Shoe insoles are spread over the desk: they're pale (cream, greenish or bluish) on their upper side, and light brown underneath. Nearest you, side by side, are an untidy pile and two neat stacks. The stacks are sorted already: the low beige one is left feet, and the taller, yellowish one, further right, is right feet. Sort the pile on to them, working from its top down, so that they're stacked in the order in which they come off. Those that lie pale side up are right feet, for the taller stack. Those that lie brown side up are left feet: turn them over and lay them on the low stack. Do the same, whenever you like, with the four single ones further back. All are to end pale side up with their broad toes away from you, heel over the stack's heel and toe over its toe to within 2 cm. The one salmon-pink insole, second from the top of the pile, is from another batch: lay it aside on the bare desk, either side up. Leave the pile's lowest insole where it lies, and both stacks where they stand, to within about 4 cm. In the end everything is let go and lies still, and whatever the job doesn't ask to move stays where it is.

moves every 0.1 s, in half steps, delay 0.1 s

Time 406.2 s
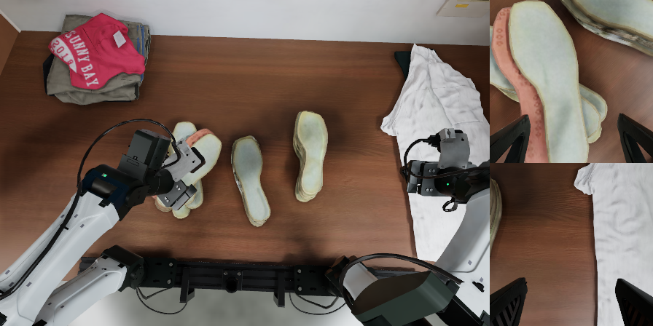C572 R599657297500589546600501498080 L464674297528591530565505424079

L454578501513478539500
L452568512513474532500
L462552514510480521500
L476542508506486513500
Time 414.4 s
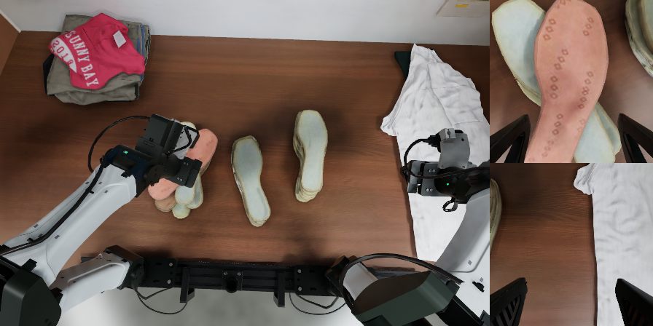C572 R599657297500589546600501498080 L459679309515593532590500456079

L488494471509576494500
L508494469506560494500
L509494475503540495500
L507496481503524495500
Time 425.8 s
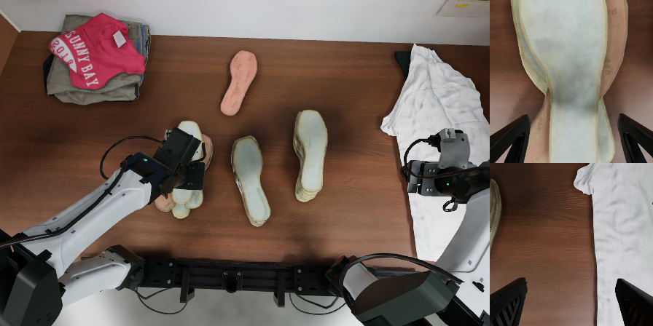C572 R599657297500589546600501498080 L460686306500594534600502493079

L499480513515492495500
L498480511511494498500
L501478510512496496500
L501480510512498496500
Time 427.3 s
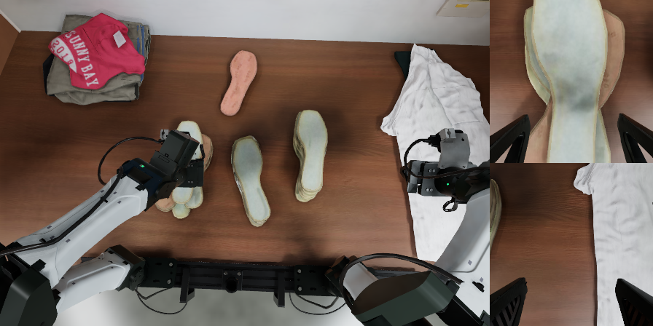C572 R599657297500589546600501498080 L460684308500591541600501497079

L485544479490510505500
L494544487493514503500
L502544494494518501500
L506534499496514500500
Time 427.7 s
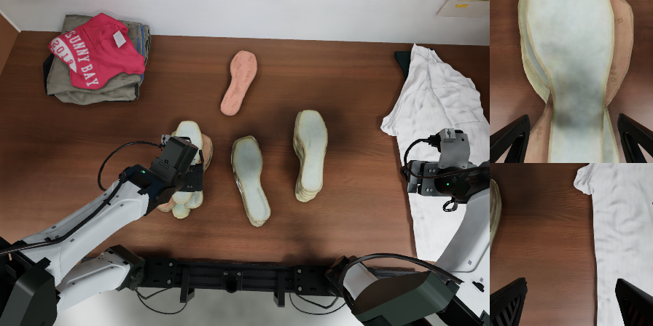C572 R599657297500589546600501497080 L459688306501591541600501494079

L504526500496510500500
L503518499496508500500
L499516497496506500500
L497516493493504500495
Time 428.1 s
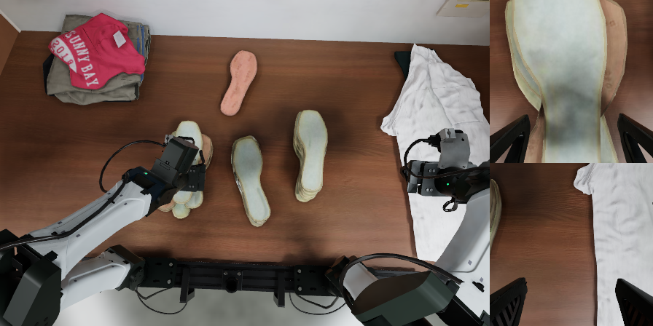C572 R599657297500589546600501497080 L461690308504590543600500490079

L495516492492504502495
L495514492492504502490
L497514493492504502490
L497512493494502501490
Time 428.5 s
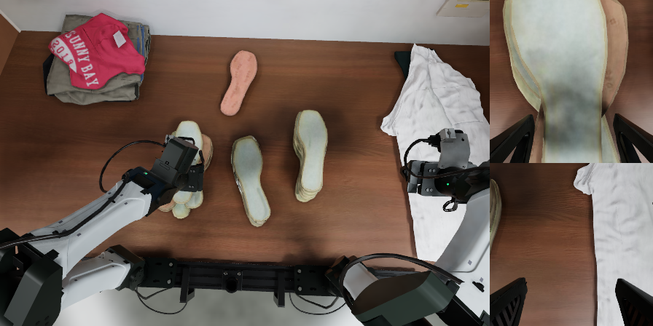C572 R599657297500589546600501497080 L461691308504590542599500490070

L499508494496502500490
L498504496497502501490
L499504497497500501490
L499504497499500502490
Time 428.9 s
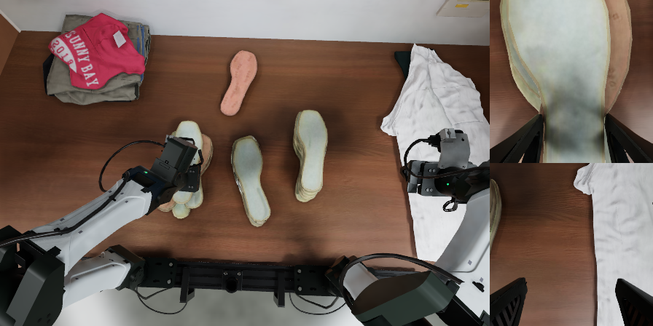C572 R599657297500589546600501497080 L460692308504591541599500489055

L499502497500500500490
L499502497500500500495
L499502497500500500495
L499502497500500500495
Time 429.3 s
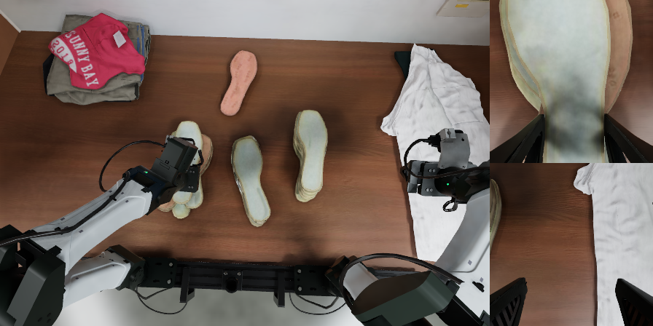C572 R599657297500589546600501497080 L460692307504591541599501489053

L499502497500500500505
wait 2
L504490505503500499500
L508478510505500496500
L514452519509500494500
L519426526513500492500
L547394535516506489500
L576368544520510487500
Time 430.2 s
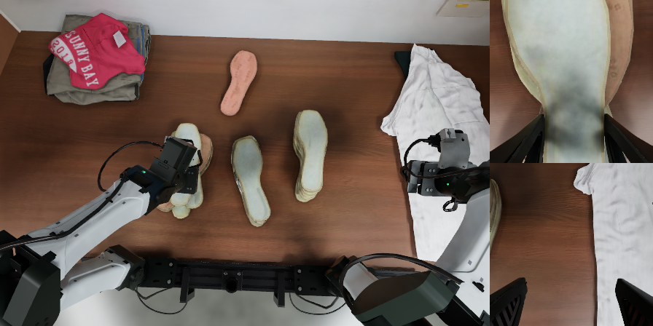C572 R599657297500589546600501497080 L460689306504592538599501488053

L609382530513514492500
L624408511504512498500
L638446508502502501500
L643468514504492500500
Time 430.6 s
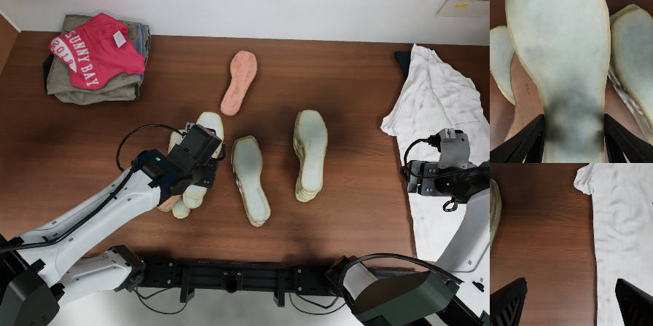C572 R599657297500589546600501497080 L477676306509593537597501476053

L655472526510484495500
L660470532513482492500
L667466536515482488500
L670466536516484486500
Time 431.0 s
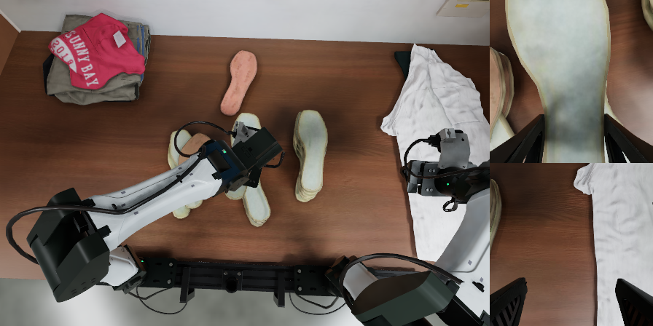C572 R599657297500589546600501497080 L502676307507593535597502475053

L674468534514486485500
L676468533514486485500
L667470529514488485500
L659472527513488484500
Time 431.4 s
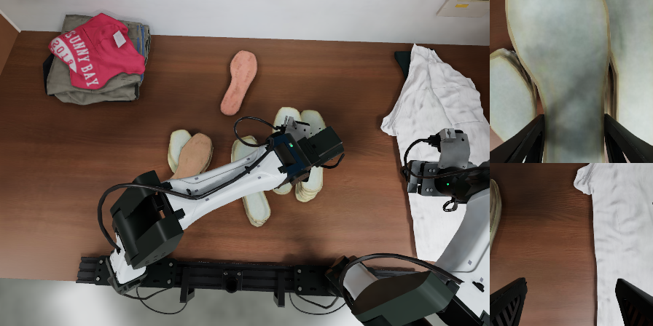C572 R599657297500589546600501497080 L534675311510592538597499478053

L606482516510488492500
L566492509507488500500
L513512501503490509500
L491526499502490511500
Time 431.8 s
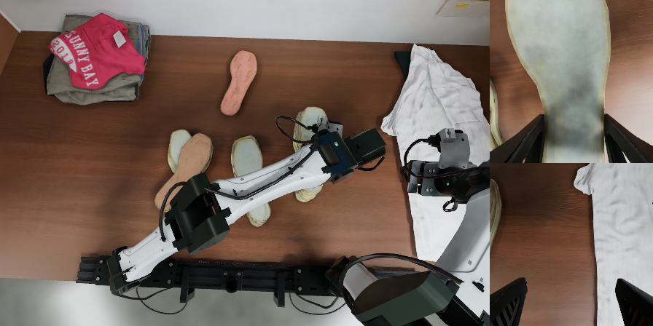C572 R599657297500589546600501497080 L545676310506593537598501480053

L493526503505492503500
L506524509508494498500
L514508511509496494500
L515496510509496494500
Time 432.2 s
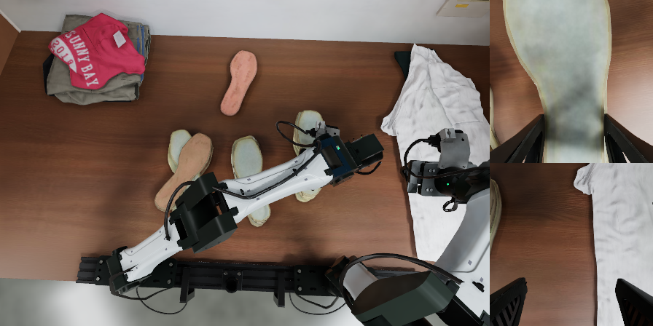C572 R599657297500589546600501497080 L545681310503593537598503482053

L512494508508498495500
L510494507505498496500
L508494505507498497500
L508494505505498496500
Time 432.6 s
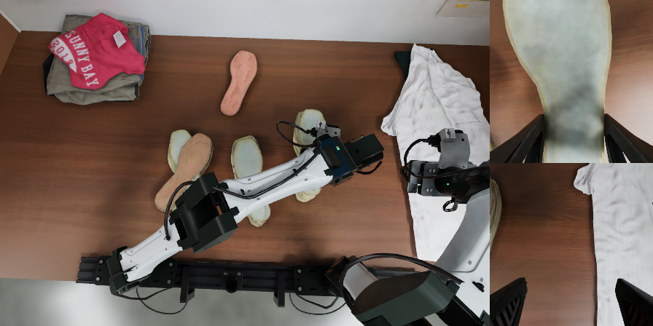C572 R599657297500589546600501497080 L546681311505592538598502483053

L507494504505498496500
L507494504506498499500
L505494503
L505494503
L505494503
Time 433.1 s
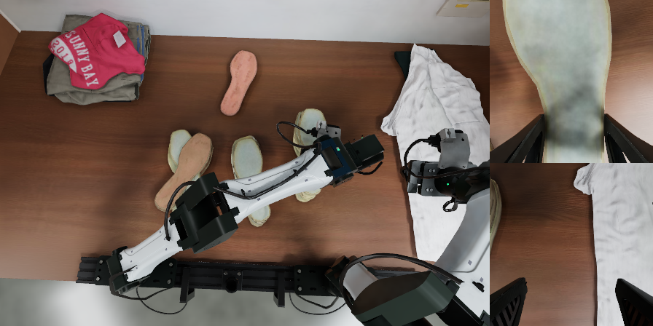C572 R599657297500589546600501497080 L546681311505592539598502483053

L505494503
L505496503
hold
hold
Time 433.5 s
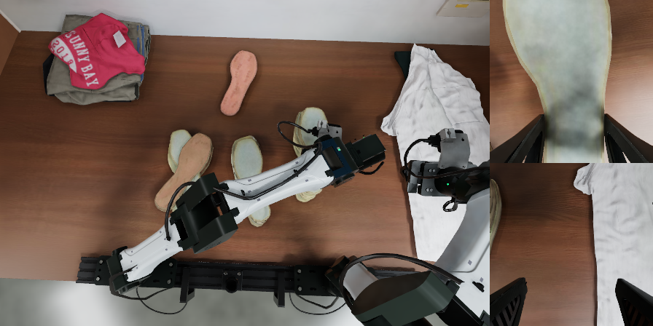C572 R599657297500589546600501497080 L547680311505591540599502483053

hold
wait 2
L503490502500500496500
L509482504502500494500
L516460508504500491500
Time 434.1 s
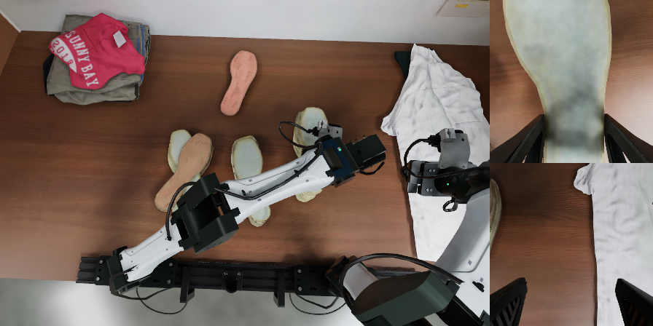C572 R599657297500589546600501497080 L547680312505591541599502483053

L522442510505500489500
L508456510502498494500
L492478509498498503500
L475514503494498513500
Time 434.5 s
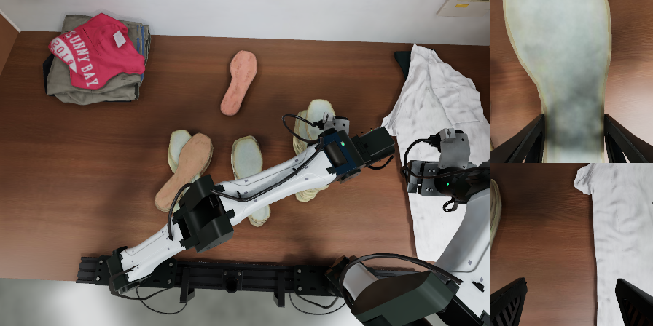C572 R599657297500589546600501497080 L549672313509590542599498484053

L469536499493498515500
L478546500493500510500
L483552501496500507500
L497536508499500497500
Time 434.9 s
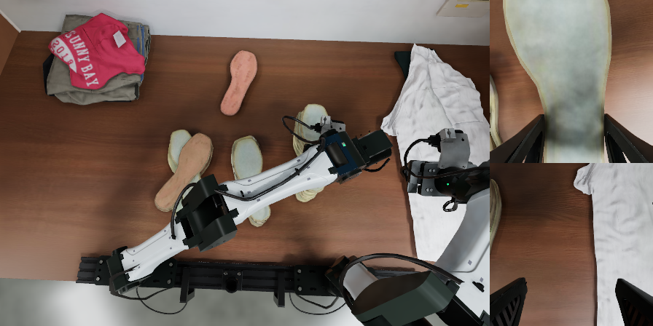C572 R599657297500589546600501497080 L547677312503592540599504484053

L502518511502500494500
L501500510
L496494507
L491494503
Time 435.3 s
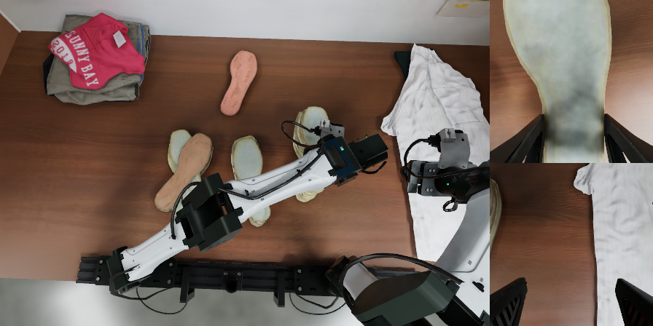C572 R599657297500589546600501497080 L548681312505591541599502484053

L491494503
L491494503
L491492503
L492492505
L493492503
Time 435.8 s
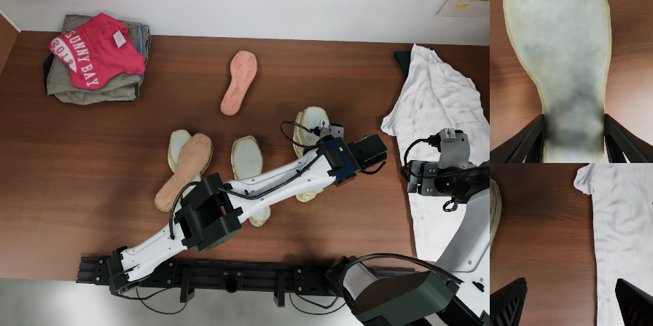C572 R599657297500589546600501497080 L548682312505591541599502484053

L493494503
L495494504
L498494503
L500496500
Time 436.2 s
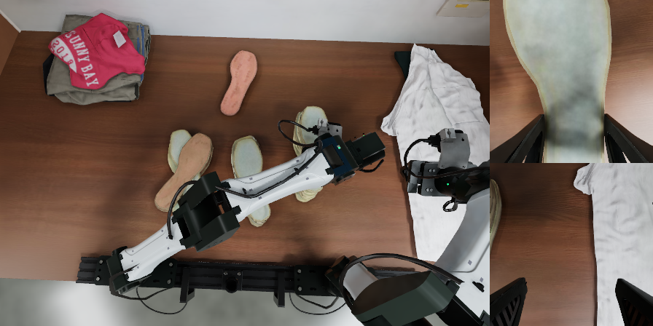C572 R599657297500589546600501497080 L547681313505591540599501484053

L500494500
L500494500
L500496500
L500496500
L500496500
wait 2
L504492500501498498528
L508488503502498497528
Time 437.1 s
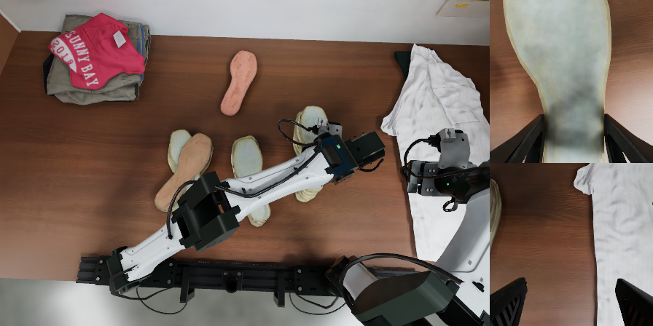C572 R599657297500589546600501497080 L547681313505591540599501484065

L519466507505498492515
L530444512507498485500
L510418511505498489500
L482414502
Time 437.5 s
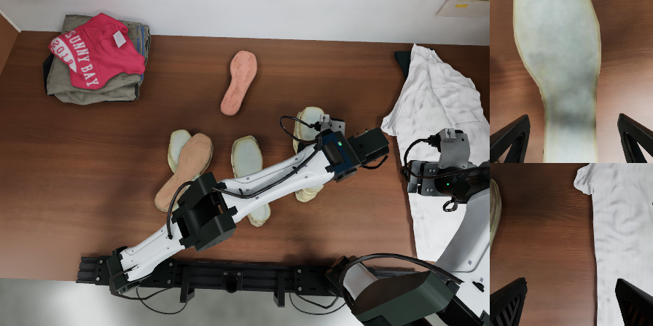C572 R599657297500589546600501497080 L548675313508591541599499484080

L429400495499500502500
L393374488499504502500
L350386477497512505500
L330418471495518508500
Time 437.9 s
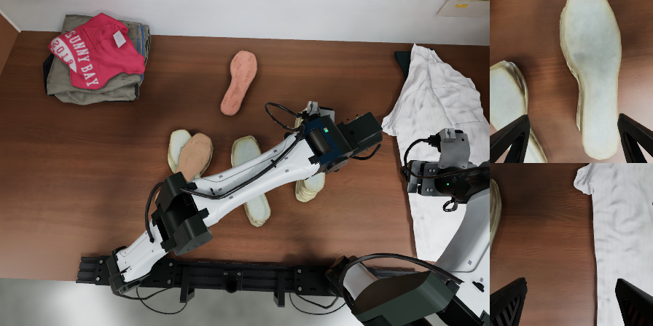C572 R599657297500589546600501497080 L533660312504592540599502484080

L325500465489524514500
L330564461485530516500
L342616465484532514500
L354634468486534507500
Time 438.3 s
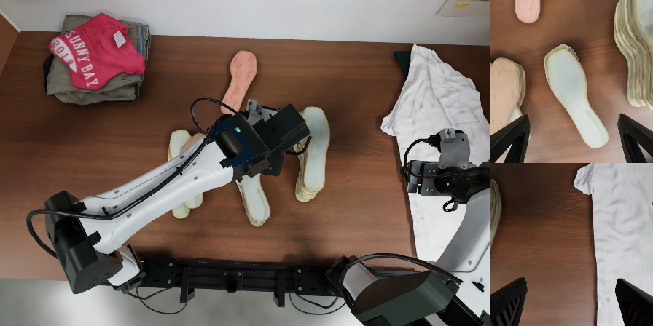C572 R599657297500589546600501497080 L498660307504593536597506475080

L364632474490534501500
L369626475492536497500
L380600487496536495500
L388576497501538491500
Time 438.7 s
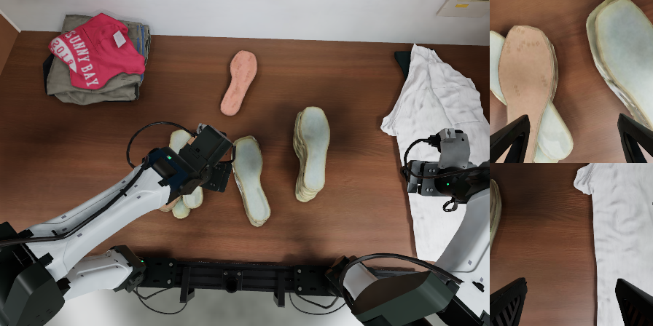C572 R599657297500589546600501497080 L475678305509593535595503468080

L417540503505546492500
L441518500507556493500
L482506491503562495500
L507506481499564497500
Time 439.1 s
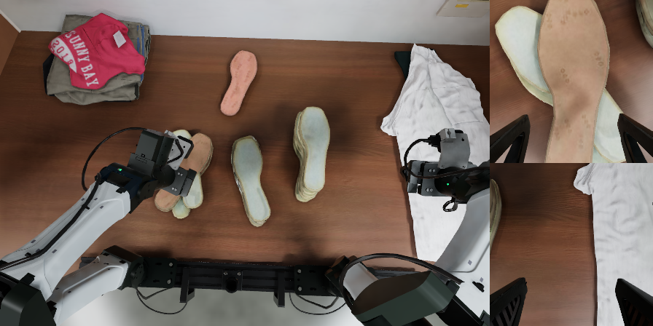C572 R599657297500589546600501497080 L456684306518591537588502452080

L522508481498550496500
L519508486495532497500
L515506491495518497500
L512506493495510497500
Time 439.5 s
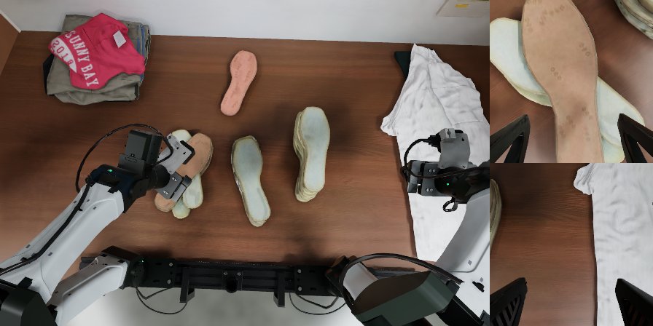C572 R599657297500589546600501497080 L457685304524591533577502437080

L512506496496506495500
L509506497496504495500
L509506497495502497500
L506506499
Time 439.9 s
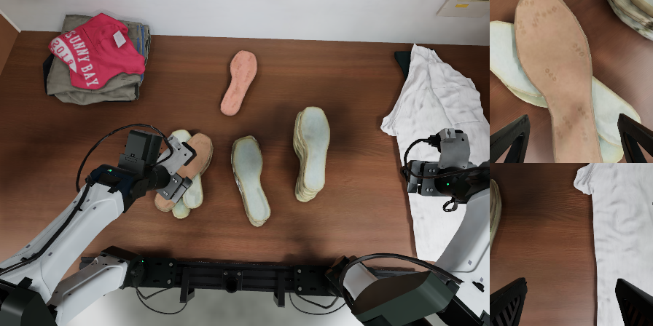C572 R599657297500589546600501497080 L458684304526591532576501435080

L503506499
hold
hold
hold
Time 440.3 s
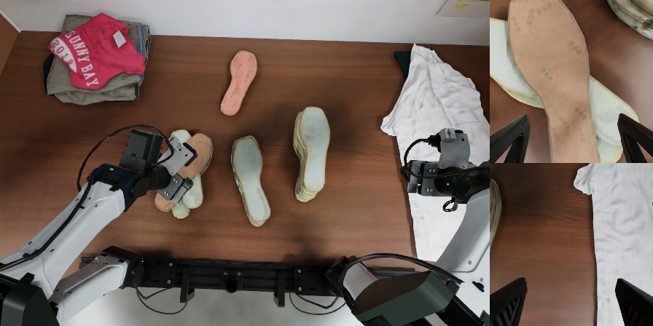C572 R599657297500589546600501497080 L458685303527592530576499435080

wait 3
L498498499
L498500496
L489514484497492501500
L481528471494488501500
L476544470493484503500
L477548480496482502500
L482538495501484503500
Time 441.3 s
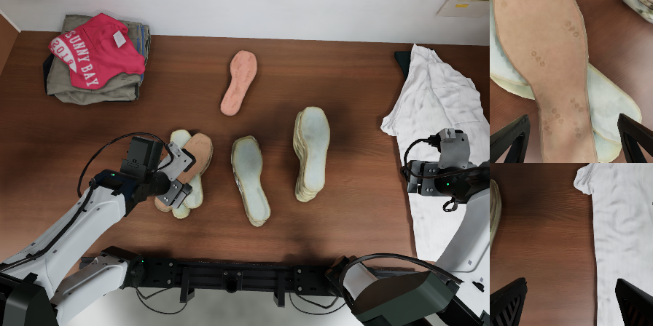C572 R599657297500589546600501497080 L456691300526592529578497438080

L486532500501488503500
L490522505503492502500
L490514505503494502500
L488510500501494503500
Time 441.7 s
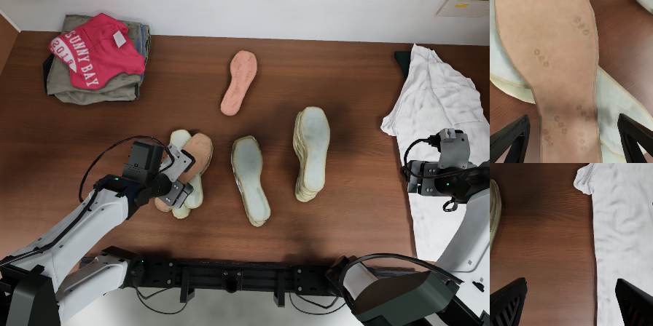C572 R599657297500589546600501497080 L456693301526591532580498440080

L489510498500494504500
L491510496500494504495
L489510495500494504495
L491510496500496504490
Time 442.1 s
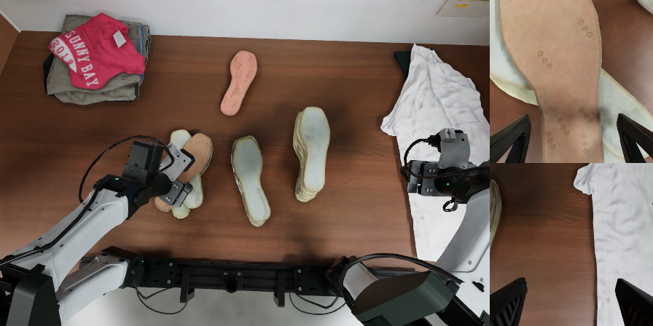C572 R599657297500589546600501497080 L456693302526591533581498441077

L492510495501496503490
L493508496499496502490
L495506497499498502490
L497500501500498500490
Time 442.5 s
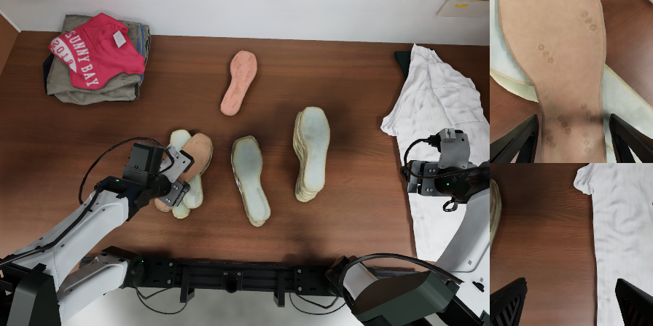C572 R599657297500589546600501497080 L455694301524591533581499442061

L498500499500500500490
L498500499500500500490
L498500499500500500490
L498500499500500500495
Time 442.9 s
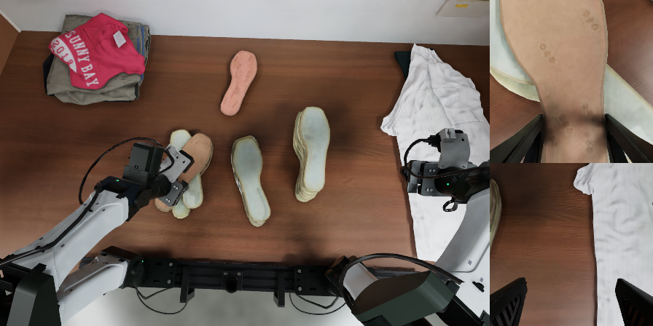C572 R599657297500589546600501497080 L455694301524591533582499442055

L498500499500500500495
L500500500500500500495
L500500500500500500505
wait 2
R499484509501498498500 L503488507503500499500
R499468521505496496500 L505478515508500498500
R464456527503494514500 L508450524512500496500
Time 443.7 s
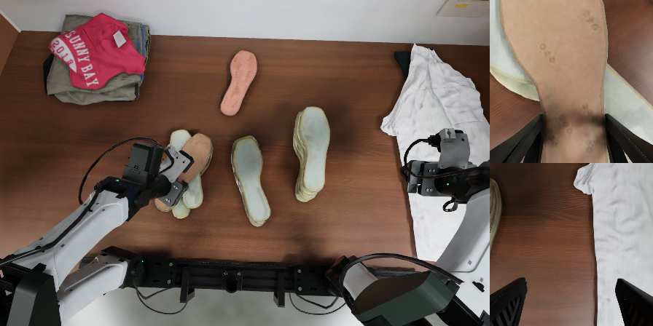C572 R599657297500589546600501498080 L455694301524591533582499442055

R427450532501492532500 L510426533517500496500
R374472526497492560500 L512390544520500494500
R338490522494496579500 L515364555523500494500
R318498520494500591500 L519350555512496489500
